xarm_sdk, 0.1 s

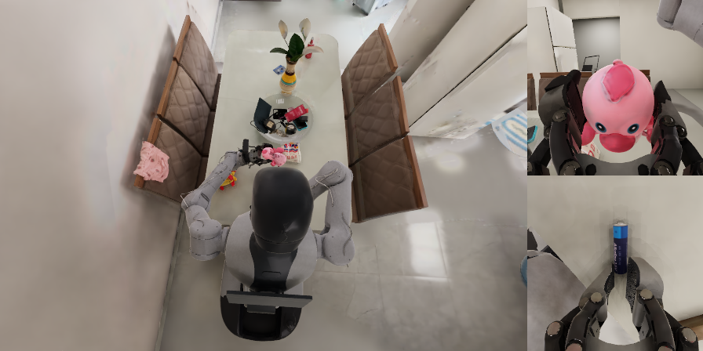R 164 17 14, 7 30 -95, 82 -56 -12, 12. L 446 15 275, 4 -89 46, -100 -5 -2, 69. Camera -35 37 1272, 34 1 -94, 6 -100 2
right.set_servo_cartesian([164.1, 16.8, 14.2, -172.9, -16.2, 53.4])
right.set_gripper_position(88)
left.set_servo_cartesian([445.5, 14.6, 275.2, -2.5, -62.3, 95.1])
left.set_gripper_position(489)

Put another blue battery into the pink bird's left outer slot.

right.set_servo_cartesian([165.0, 15.8, 23.9, -172.8, -16.2, 53.4])
right.set_gripper_position(0)
left.set_servo_cartesian([445.4, 14.5, 275.1, -2.5, -62.3, 95.1])
left.set_gripper_position(197)
